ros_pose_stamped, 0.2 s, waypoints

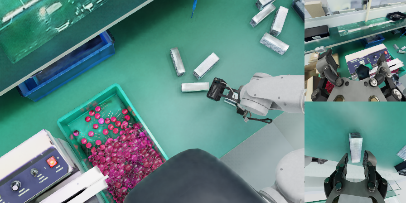R 231 -396 51, 10 -11 -99, 50 -85 15, 46. L 355 449 490, 90 -35 -25, -37 -93 0, 121. Camera 181 6 1281, 17 -12 -98, -58 -82 0
right_pose: {position: {x: 0.2311, y: -0.3956, z: 0.0507}, orientation: {x: 0.962, y: 0.264, z: 0.032, w: 0.067}}
right_gripper: {position: 0.0459}
left_pose: {position: {x: 0.3551, y: 0.4487, z: 0.4895}, orientation: {x: 0.777, y: -0.146, z: 0.601, w: 0.115}}
left_gripper: {position: 0.1206}

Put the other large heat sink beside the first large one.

right_pose: {position: {x: 0.2537, y: -0.3944, z: 0.0850}, orientation: {x: 0.943, y: 0.324, z: 0.048, w: 0.055}}
right_gripper: {position: 0.0576}
